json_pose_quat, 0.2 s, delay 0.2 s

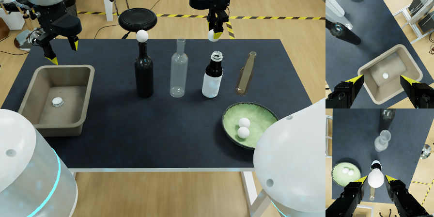R 810 -167 282, 2 -3 -100, 98 20 1, 39. L 735 312 252, 0 0 -100, -86 51 0, 81. Camera 44 17 789, 66 -2 -75, -1 -100 1
{"right": {"position": [0.810, -0.167, 0.282], "rotation": [0.015, 0.631, 0.775, -0.006], "gripper": 0.039}, "left": {"position": [0.735, 0.312, 0.252], "rotation": [0.001, 0.495, -0.869, 0.002], "gripper": 0.081}}

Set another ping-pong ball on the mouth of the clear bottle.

{"right": {"position": [0.825, -0.084, 0.306], "rotation": [-0.003, 0.612, 0.790, -0.002], "gripper": 0.033}, "left": {"position": [0.734, 0.313, 0.252], "rotation": [0.001, 0.494, -0.869, 0.001], "gripper": 0.082}}
